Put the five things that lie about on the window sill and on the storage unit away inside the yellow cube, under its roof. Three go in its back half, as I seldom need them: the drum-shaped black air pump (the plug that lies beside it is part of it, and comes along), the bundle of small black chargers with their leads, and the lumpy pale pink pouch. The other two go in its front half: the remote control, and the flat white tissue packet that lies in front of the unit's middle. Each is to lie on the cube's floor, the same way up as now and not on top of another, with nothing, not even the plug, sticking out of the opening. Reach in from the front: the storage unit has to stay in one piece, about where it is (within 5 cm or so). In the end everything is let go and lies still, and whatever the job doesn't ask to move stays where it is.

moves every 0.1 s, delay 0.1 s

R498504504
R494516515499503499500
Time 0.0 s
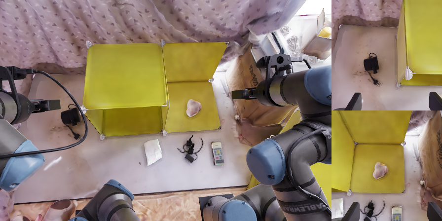C565 R575645335494589546599501511087 L413640318494587549599501511088

R488534530499506498500
R481553543499510496500
R475570549500512495500
R471583549500513494500
R470593544501514493500
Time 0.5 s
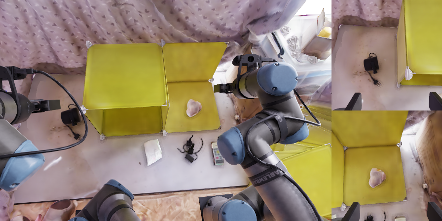C565 R568666351504589545600496498087 L413640318494587549599501511088

R471598535503515493500
R474600525505515493500
R480596514507514493500
R486587504508512493500
R492575496509511494500
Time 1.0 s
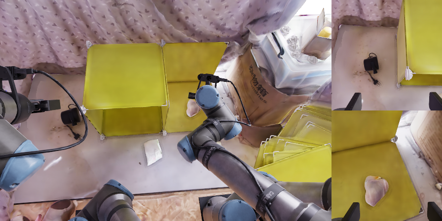C565 R556710364525584548596486475087 L413640318494587549599501511088

R497562492509509495500
R501548491509507497500
R502534491507505498500
R502519494504503499500
R501508497
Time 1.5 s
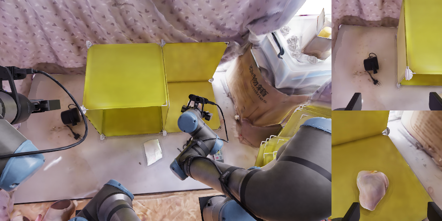C565 R555734361536576555591485461087 L413640318494587549599501511088

R500502500
hold
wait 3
R498503502501501500500
R493511507504502500500
R488523512508503500500
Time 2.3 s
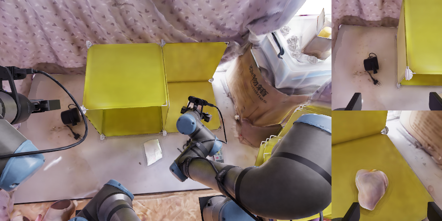C565 R555736361537575555590485460087 L413640318494587549599501511088

R484534515511504500500
R484540514513505501500
R486541510514505501500
R490538506514505502500
R494531503511504502500
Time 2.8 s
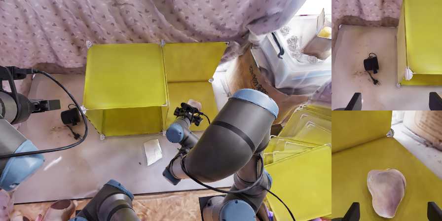C565 R548751366540564566587495452087 L413640318494587549599501511088

R497520501507502501500
R499509500
R500502500
hold
hold
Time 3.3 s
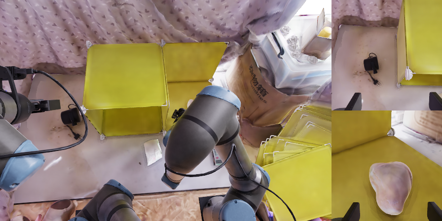C565 R547758367541559570586500449087 L413640318494587549599501511088

hold
R503507509
R512523529500501501500
R524539545
R527537541
R517521521
R505506505
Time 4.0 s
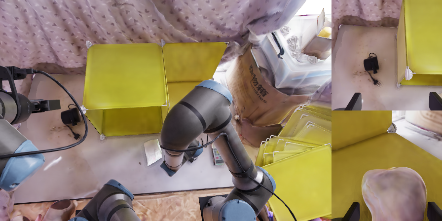C565 R554769380541559570586501449087 L413640318494587549599501511088

hold
hold
hold
R500500500500501499460
R500500500500501499460
R500499500500500499460
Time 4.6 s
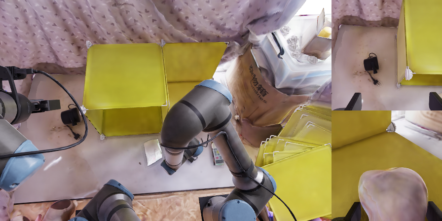C565 R555770381542559569586500448077 L413640318494587549599501511088

R499498500500500500460
R499499500500500501460
R500499500500500501460
R500499501500500500460
hold
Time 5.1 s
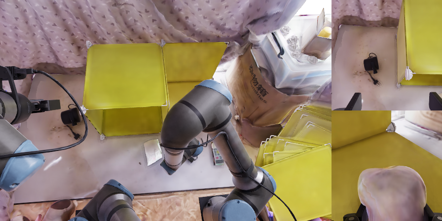C565 R555770381542559569586500448066 L413640318494587549599501511088

hold
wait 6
R497498497499498500490
R490494490494493501490
R481487478488486501490
R474481465483480502490
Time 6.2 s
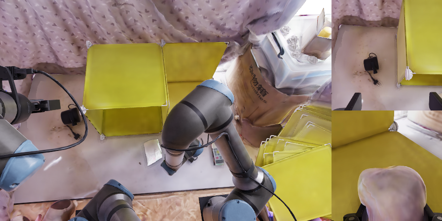C565 R553768379538562569588498452066 L413640318494587549599501511088

R470477452480474502490
R470476439478470502490
R472476429478467503490
R477478423480467504490
R483482423482469505490
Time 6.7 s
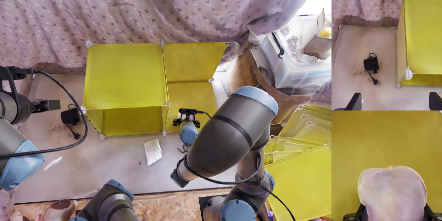C565 R540758354508583555600493496066 L413640318494587549599501511088

R488486429486472504490
R493490442489478504490
R496494463494486503490
R499498484497494501490
R500500495
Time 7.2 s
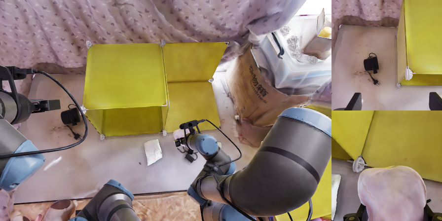C565 R536752328486591538595502532066 L413640318494587549599501511087

hold
hold
hold
R487497498501495501490
R453487492505482504490
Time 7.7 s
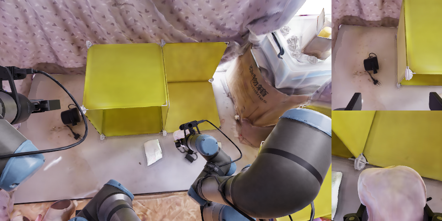C565 R535752327485592538594501533066 L413640318494587549599501511087

R413474480510467508490
R389465465513458510490
R396465456513459510490
R427473462509471507490
R467487480504486504490
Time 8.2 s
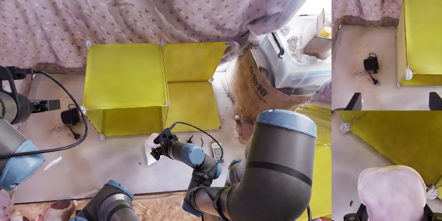C565 R497740315456582536566502576066 L413640318494587549599501511087

R491496495501497501490
hold
hold
hold
R498501504500502500490
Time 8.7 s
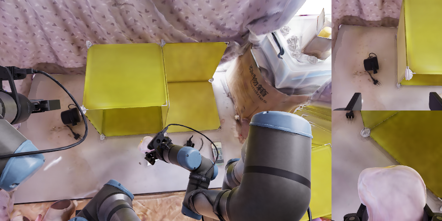C565 R492738312452580535560502580066 L413640318494587549599501511087

R493505517500508499490
R486511537500516498490
R481517557500524497490
R479521572501531497490
R481526584503536497490
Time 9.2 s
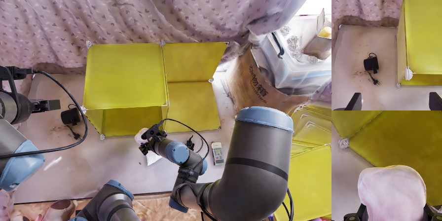C565 R486742327462581544576500565066 L413640318494587549599501511087

R484529593505540497490
R491532598507542498490
R497532598509542499490
R505533596511540500490
R511532590513537500490
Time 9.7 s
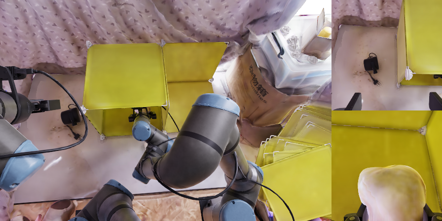C565 R481755369500576565600494506065 L413640318494587549599501511087

R516530581514533500490
R518527569514528500490
R518522556512523500490
R515517541510517500490
R510511525506510499490
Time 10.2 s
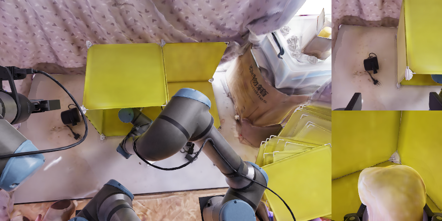C565 R487767402533562572591499460065 L413640318494587549599501511087

R506506511503504499490
R503503503
R502501500
R501502500
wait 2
R501501500500500500522
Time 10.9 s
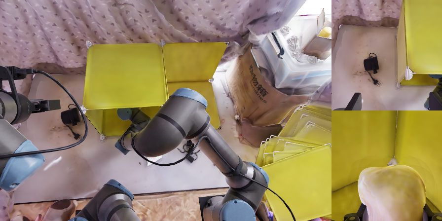C565 R489769407537558572589500454065 L413640318494587549599501511087

R501500500500500500522
R501500500500500500522
R501500500499500500514
hold
hold
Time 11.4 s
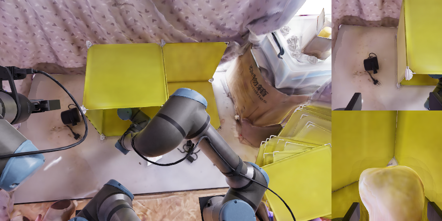C565 R489769407537559572589500454087 L413640318494587549599501511087

hold
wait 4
R497500494500500503500
R487500479499499511500
R473499457496498522500
R461495436493496532500
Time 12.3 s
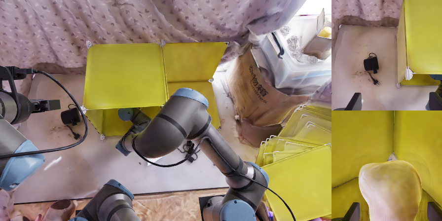C565 R487769402532563571589506455087 L413640318494587549599501511087

R455489420490494537500
R454481409488493539500
R459474405486492538500
R467471409485492533500
R478473424487493526500
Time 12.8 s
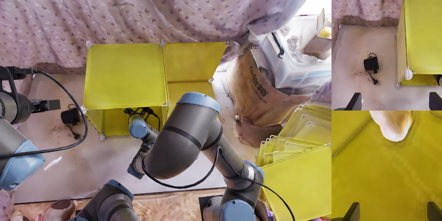C565 R468762365483579559577548458087 L413640318494587549599501511087

R487481450491495516500
R495491477496498507500
R498498494
hold
hold
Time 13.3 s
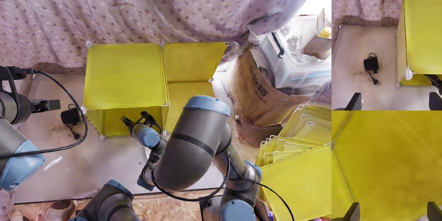C565 R463755348465580549569557456087 L413640318494587549599501511087

hold
R505498496499501500500
R519491485496505499500
R541484469492510497500
R562479456490515495500
R579481449489517494500
R588486449490518494500
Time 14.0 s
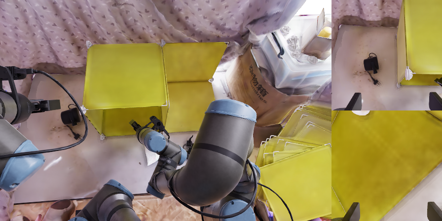C565 R480750336475586545565549442087 L413640318494587549599501511087

R586493454492517494500
R574499463495515495500
R549501477497510497500
R523501490498504499500
R505500498
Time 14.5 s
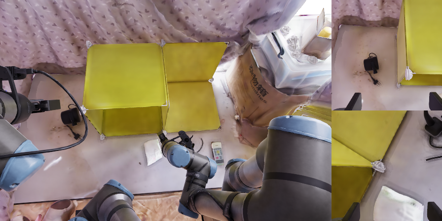C565 R512748319491591540553538424087 L413640318494587549599501511087

hold
hold
hold
R503502502499503499500
R511507507497510499500
R524514514493521498500
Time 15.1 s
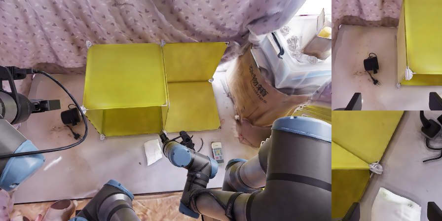C565 R513748319493592539551537422087 L413640318494587549599501511087

R538521520489531497500
R551525523485541495500
R562527522483549495500
R571527518482555494500
R578526512482559493500
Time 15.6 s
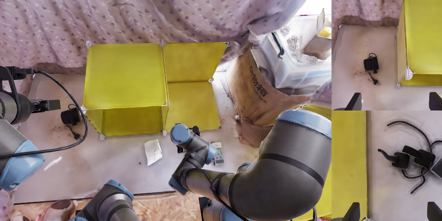C565 R534758328515597516499516401087 L413640318494587549599501511087

R580523506481562492500
R579519499482563492500
R574514492482561492500
R567509487483557492500
R557505486483550492500
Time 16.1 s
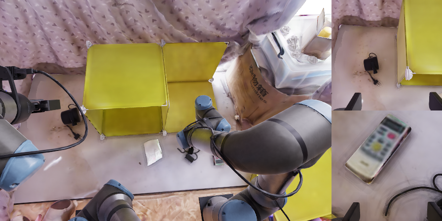C565 R570767328519593467417497444087 L413640318494587549599501511087

R546503486485542493500
R534502488488532495500
R521501491493520497500
R509501496497508498500
R502501499
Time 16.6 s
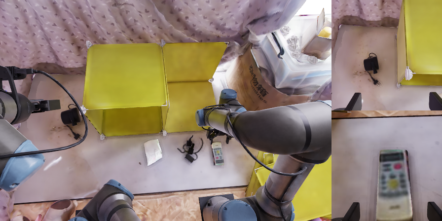C565 R587767323502583444400500496087 L413640318494587549599501511087

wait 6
L498501502
L492506507499504501500
L483512515498508502500
L474521523497512503500
L467529530497515503500
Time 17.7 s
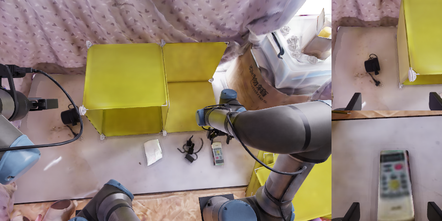C565 R587768323502583444400500496087 L409643321496588548600502505087

L461538535497518504500
L457547538496521504500
L454556540496524504500
L454566540496526504500
L455573539497527504500
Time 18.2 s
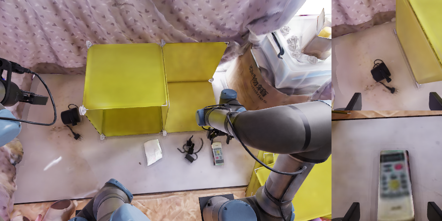C565 R587768323502583444400500496087 L391663338505590543596508473087

L458582536498528504500
L462589533499529504500
L467593528499529504500
L474595523500527503500
L480595517500527502500
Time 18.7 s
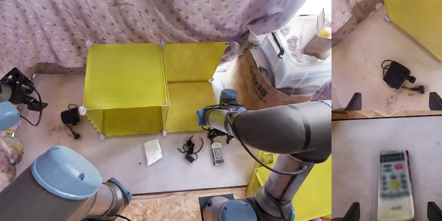C565 R587768323502583444400500496087 L373702354516592535574513433087

L486591512501525501500
L490587508501524501500
L494578505502521501500
L498568502502518501500
L501555499502514501500
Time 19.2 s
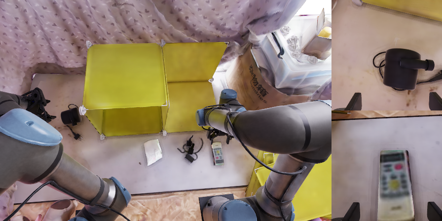C565 R587768323502583444400500496087 L368741358527592529543515411087

L502542498502511500500
L502526498501506500500
L501512499
L500503500
hold
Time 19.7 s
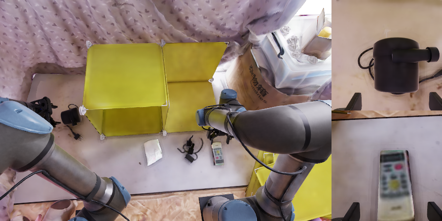C565 R587768323502583444400500496087 L368756358529592527532517407087

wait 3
L507515504502503494500
L519543510505506484500
L523553513507507480500
L515534508504504487500
L504510503502501496500
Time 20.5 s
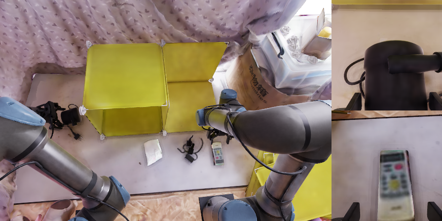C565 R587768323502583444400500496087 L374769361547583529529517406087

hold
hold
hold
hold
L500499499500500500460
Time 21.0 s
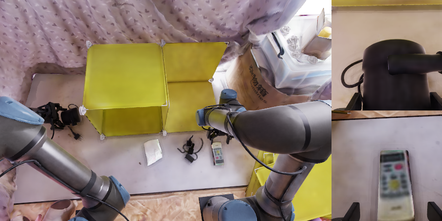C565 R587768323502583444400500496087 L375770362548582530529518406087

L500499499500500500460
L500499500500500500460
L499499500500500500460
L499499500500500500460
L499499500500500500460
